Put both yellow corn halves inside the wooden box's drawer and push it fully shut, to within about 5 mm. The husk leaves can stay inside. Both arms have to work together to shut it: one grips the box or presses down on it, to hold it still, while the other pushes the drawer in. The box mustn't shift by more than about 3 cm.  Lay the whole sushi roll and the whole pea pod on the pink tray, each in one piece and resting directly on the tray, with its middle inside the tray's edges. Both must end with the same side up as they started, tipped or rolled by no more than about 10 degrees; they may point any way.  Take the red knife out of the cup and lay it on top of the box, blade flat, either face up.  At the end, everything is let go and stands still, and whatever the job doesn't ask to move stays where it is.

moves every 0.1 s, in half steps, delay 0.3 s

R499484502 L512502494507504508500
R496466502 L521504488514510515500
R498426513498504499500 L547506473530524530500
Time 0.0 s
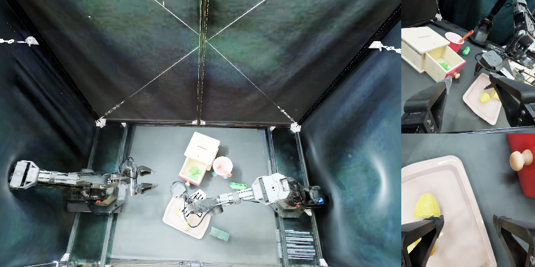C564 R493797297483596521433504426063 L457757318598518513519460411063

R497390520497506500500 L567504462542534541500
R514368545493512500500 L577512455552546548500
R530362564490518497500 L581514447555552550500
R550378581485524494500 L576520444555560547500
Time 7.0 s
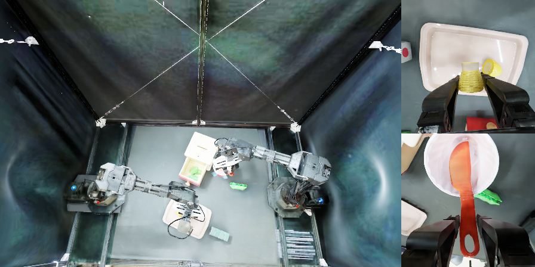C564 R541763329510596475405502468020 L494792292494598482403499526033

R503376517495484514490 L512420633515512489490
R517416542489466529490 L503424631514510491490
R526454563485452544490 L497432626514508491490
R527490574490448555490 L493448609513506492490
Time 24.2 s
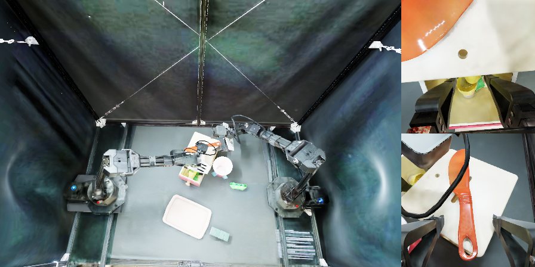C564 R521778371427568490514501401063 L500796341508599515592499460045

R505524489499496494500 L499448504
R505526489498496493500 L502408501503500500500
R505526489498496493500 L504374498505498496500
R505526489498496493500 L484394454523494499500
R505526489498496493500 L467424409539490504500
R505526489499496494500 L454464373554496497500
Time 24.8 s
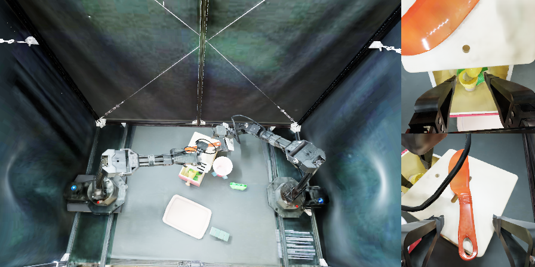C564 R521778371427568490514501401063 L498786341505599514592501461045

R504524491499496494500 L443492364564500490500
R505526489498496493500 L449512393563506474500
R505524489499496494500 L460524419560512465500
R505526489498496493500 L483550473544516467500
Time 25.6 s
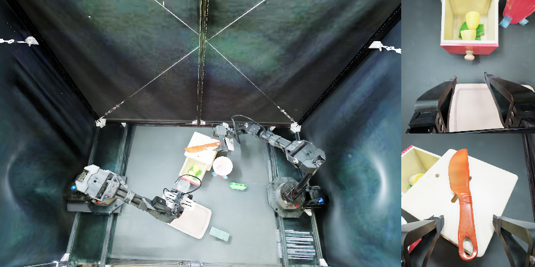C564 R521778371427568490514501401063 L486787311524573563594499466045

R505524489499496494500 L499518522
R507526490499496494500 L499504512
R505524489499496494500 L497502510
R505524489499496494500 L497502510
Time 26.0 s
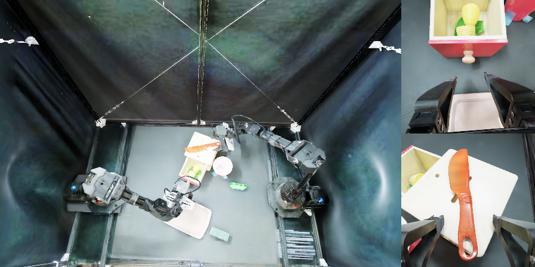C564 R521778371427568490514501401063 L487796314527572564593498463045

R504524491499496494500 L499502512
R507526488498496493500 L497502510
R505526489498496493500 L497500510
R505522489499496494500 L497502510
R505524489499496494500 L497500510
R505524489499496494500 L497500510
R505524489499496494500 L497502510
R505524489499496494500 L497502510
R505528489499496494500 L505500531503500500505
R505532489498496493500 L512500551503500500505
R507532490498496493500 L516500563
R505532489498496493500 L516498563
R507530490498496493500 L520498564
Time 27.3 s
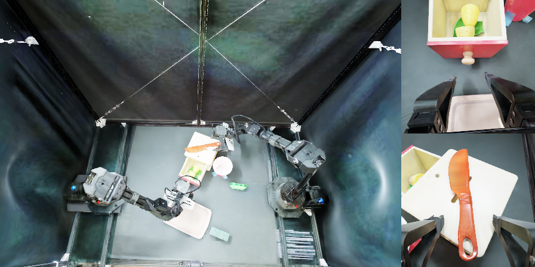C564 R521778371427568490514501401063 L489796318527572564593497463049

R507530490498496493500 L526498566
R505530489498496493500 L531494572
R507532490498496493500 L531492580
R507532490499496492500 L531492582
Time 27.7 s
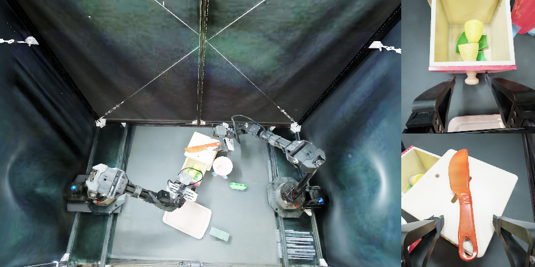C564 R521778371427568490514501401063 L492796326527572564593498463050

R507530490498496493500 L531494582
R507532490498496493500 L527494572
R507530490498496493500 L521494560
R505530489500496493500 L516494546
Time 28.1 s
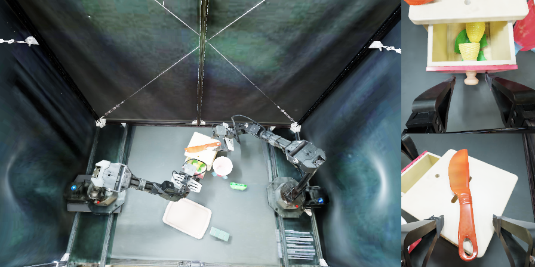C564 R521778371427568490514501401063 L497796339527572564593498463050

R505530489499496492500 L515494541
R507532490499496492500 L513492539
R507530490499496494500 L513494537
R507532490500496493500 L512492538
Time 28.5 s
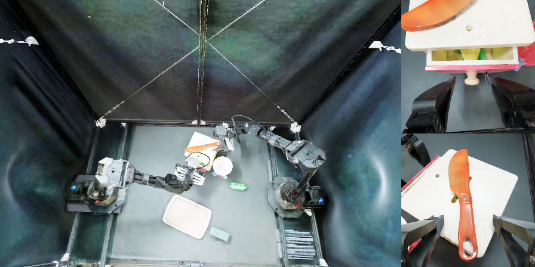C564 R521778371427568490514501401063 L499796344527572564593498463050

R507534490498496493500 L514490538
R507530490498496493500 L510494530
R507532490499496492500 L505494524
R507532490499496492500 L501494518
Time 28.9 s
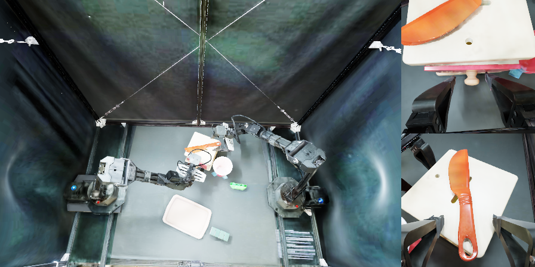C564 R521778371427568490514501401063 L501796348527572564593498463050

R507530490498496493500 L502494514
R507530490498496493500 L501494516
R507532490499496492500 L504492515
R505532489499496492500 L502494514
R507532488499496492500 L502492514
R507532490499496492500 L503492517
R507532490499496492500 L502494514
R507532490499496492500 L501492516
R507530490499496492500 L504492515
R507532490499496492500 L504492515
R507530490500496493500 L494486491
R507530490500496493500 L485480467
R505506489500496493500 L483466438502504504500
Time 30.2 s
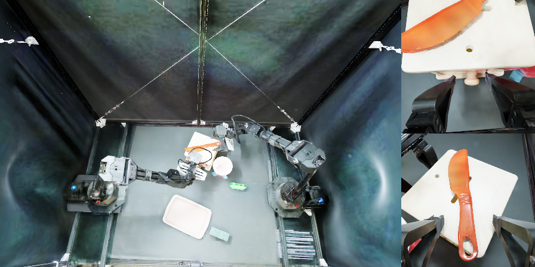C564 R521778371427568490514500401063 L502796349527572564593498463050

R504478491499494494500 L489454417501508508500
R507452473497492490500 L525458402494530525500
R507422463495494489500 L559466392489546539500
R511424424491496481500 L579478379483558540500
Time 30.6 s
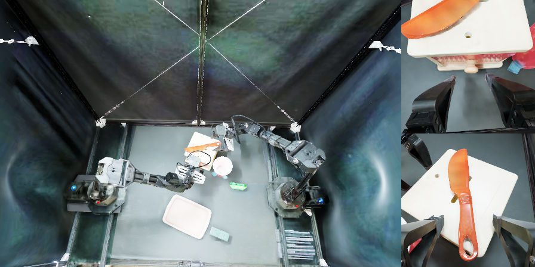C564 R521778370429569489514499401063 L499793340525573564592501462050

R522446392488494472500 L577492371480562540500
R538472374489496465500 L572498364478566533500
R552492367491498459500 L566498362478568531500
R571498379497504456500 L560494360476570522500
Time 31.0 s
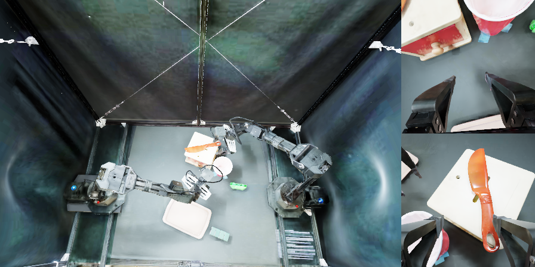C564 R524771358439577481515488402063 L510790319524584548570519431050

R585500387503508452500 L553492363476570520500
R600500404513516452500 L549490365478570513500
R610502417521522451500 L543488370479570509500
R602530446527524460500 L537486371478568503500
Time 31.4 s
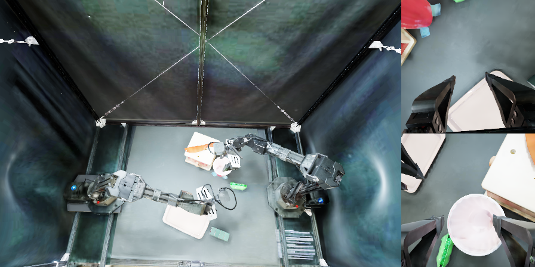C564 R536772335464591478507479402063 L519792294524594524528517406050

R587554469530522470500 L531488376479566502500
R557578490523516482500 L525496394481554499500
R528586498516508492500 L523504415485544497500
R512578501510504497500 L517498450491524496500
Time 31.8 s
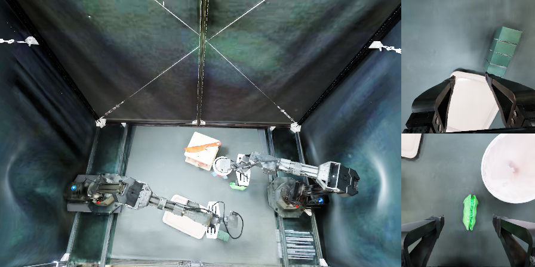C564 R554777322488599494488492401063 L524792272523597500484504401050

R507568500 L514490478494510495500
R503538502 L512482494496502495500
R500516503 L511482498
R498504503 L512482501
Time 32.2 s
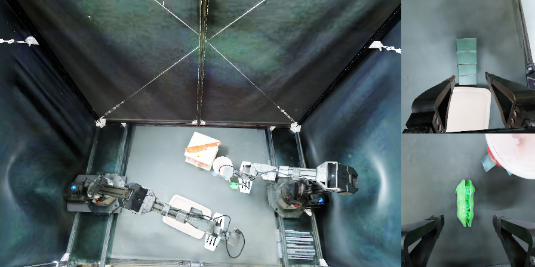C564 R559792322492600501485500401063 L525795261521597490465498406050

R499504502 L510484503
R498504503 L510482503
R498502503 L508482499
L510482503
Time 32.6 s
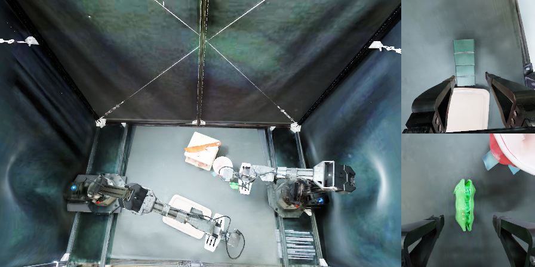C564 R559793322492600502485500401063 L526795260521597489465497406050

L509482501
L510482503
L510482503
L510482500
L510480503
L510482500
L510482500
R499522502 L516504499499500494514
R495542504 L524524498499500494514
R496556502 L528538498501500496507
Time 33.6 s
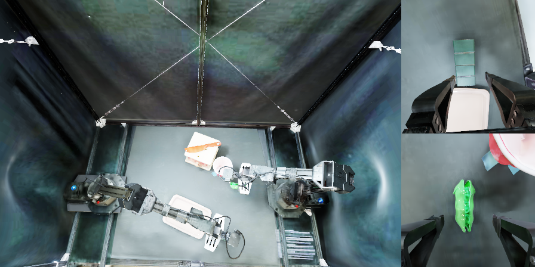C564 R559793322492600502484500401063 L526795260521597489465497406050

R496558502 L528540498
R499548502 L526528502
R501536498 L523516499498500493500
R501520498 L519498501498500493500
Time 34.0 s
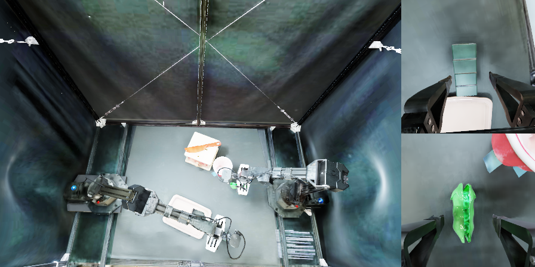C564 R557803322492600502484501401063 L528805260520597490465498406062

R501508498 L516488502
L514484505
L514482505
L514482505
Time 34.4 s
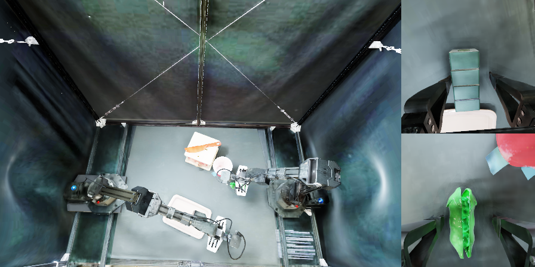C564 R557806322492600502484501401063 L529808259521597490465497406062

L514482505
L514482505
L514482505
L511486505
L508490506
L504490501
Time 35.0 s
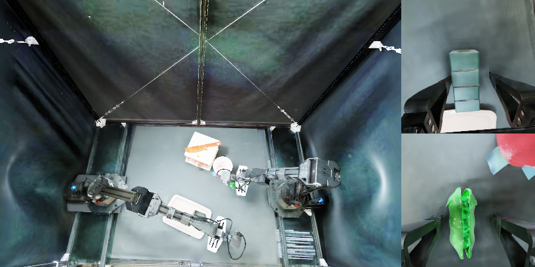C564 R557806322492600502484501401063 L530807259522597489465497406062

L504488501
L503490500
L503490500
L504490498
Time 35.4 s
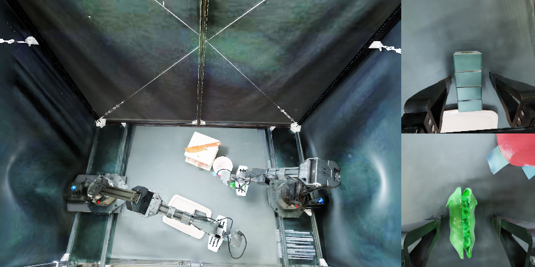C564 R558806322492600502484500401063 L530807260523597489465498406062

L503490500
L503492500
L503492500
L503490500
L502494501
L500492500
L503492500
L502492501501500498461
L500494500500500500461
L503492500501500498475
L500492497500500500488
L501492498500500500488
L500492497500500500488
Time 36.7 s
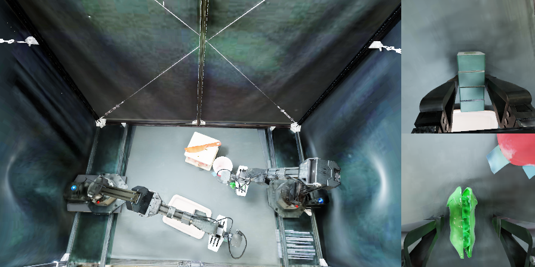C564 R558806322492600502484500401063 L531807260523597489465498406037

L500496497
hold
L500496497
hold
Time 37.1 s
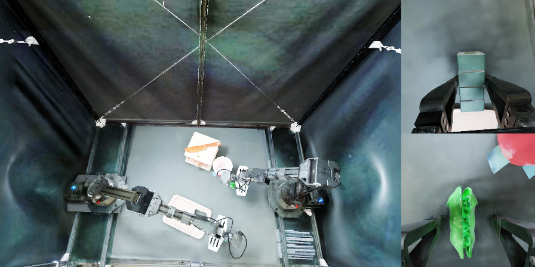C564 R558806322492600502484500401063 L530806260523597489465498406037

L500470497
L500446497
L479424515500482500490
L458408527501466498490
L426420547502452497490
L403444558501446498490
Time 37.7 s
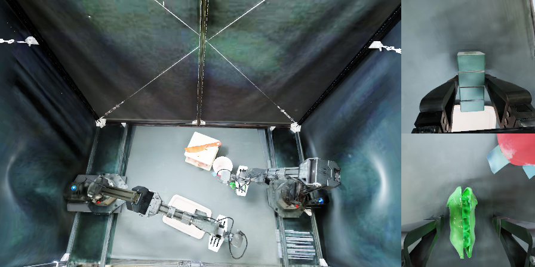C564 R558806322492600502484500401063 L529802261521597491468498405037

L389470560501448498490
L382486560503454500490
L383500555502460497490
L387510553502462497490
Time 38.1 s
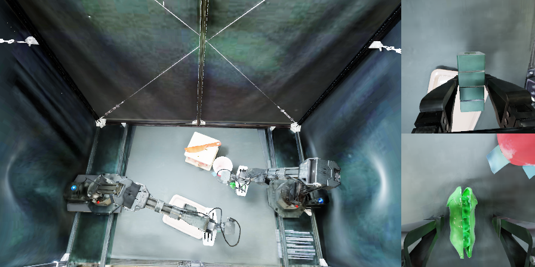C564 R558806322492600502484500401063 L515792270523597499501498400037

L393518548501468498490
L397526543501470498490
L415536535501478498490
L434542526501486498490
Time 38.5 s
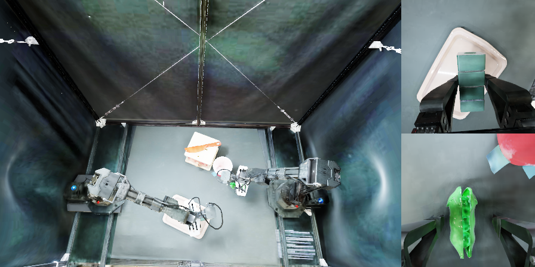C564 R558806322492600502484500401063 L496792280524597506527499404037

L457554515502494501490
L475562507
L485558504
L486554502
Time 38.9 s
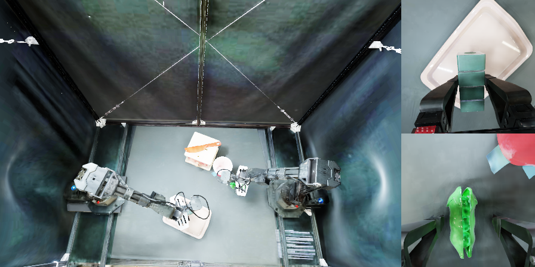C564 R558806322492600502484500401063 L486798285525596508538498408037

L485538504504500505490
L485526504
L483520503
L483518503
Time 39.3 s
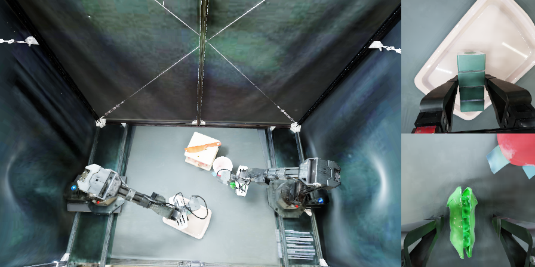C564 R558806322492600502484500401063 L486804285526596508539497408037

L484518501501502506490
L484516501
L486516502
L485516504
L486514502
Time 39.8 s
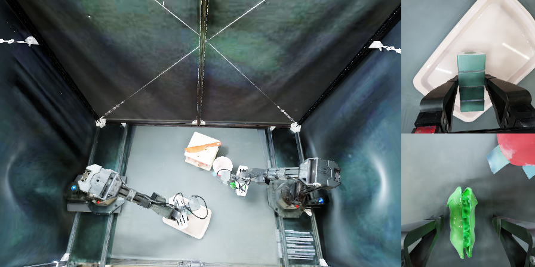C564 R558806322492600502484500401063 L486804285526596508539497408037

L485516504504502505490
L485516504
L485516504504500505490
L485518504502500507490
L485516504
L483518503
L485514504
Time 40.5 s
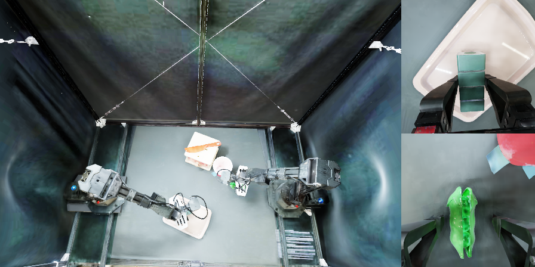C564 R558806322492600502484500401063 L485804285526596508539497408037

L486514502
R500500500500500500460 L486516502502502504520
R500500500500500500460 L486514502502502504520
R500500500500500500469 L486514502502502504514
R500500500500500500487 L486514502
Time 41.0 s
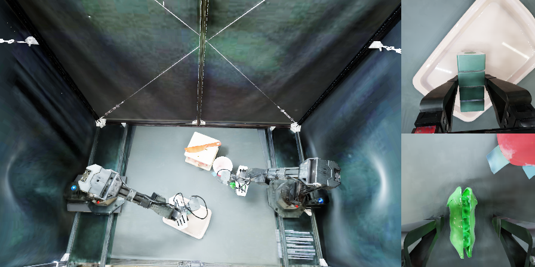C564 R558806322492600502484500401050 L485804285526596508539497408041

R500500500500500500488 L485516504504502505500
R500500500500500500488 L485514504
L485516504502500507500
L485492504
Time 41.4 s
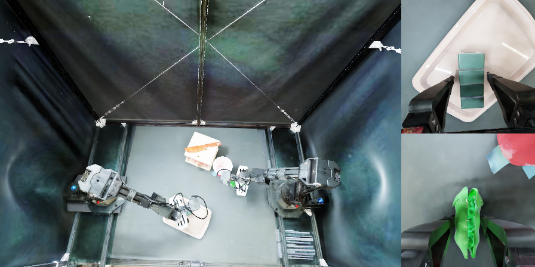C564 R558806322492600502484500401032 L486804285526596508539497408055

L483470503504502505500
L482428501501510498500
L478400499499516492500
R500470500 L459388502497528483500
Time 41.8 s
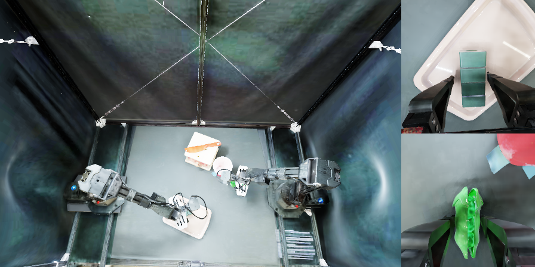C564 R558806322492600502484500401032 L484803286524597509539499408055

R498442499 L441392506495538479500
R476410485499488502490 L423402511497546473500
R453390473499478502490 L415410512501548468500
R425412440499460502490 L407430516504548464500
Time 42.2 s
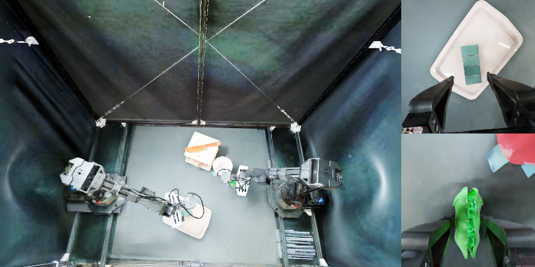C564 R558802322493600501484500401032 L480781286535594502522493403055

R405440420497448500490 L401446517507550463500
R395468403498440499490 L422488515507538470500
R393480399497442498490 L443526513507524480500
R390490400497442498490 L470538508505510494500
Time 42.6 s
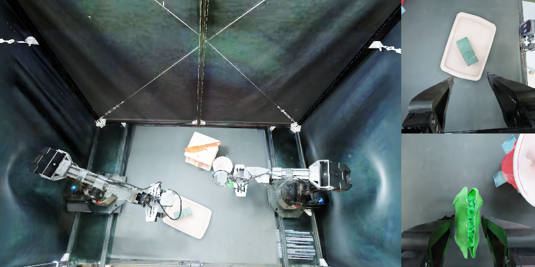C564 R545787312492600499510500400032 L463762288558580486484494401055

R389494401497442498490 L485534504504504501500
R389502404496444499490 L492528501504502505500
R388506403496444499490 L494524501502502507500
R388516409496444499490 L494524501502502507500
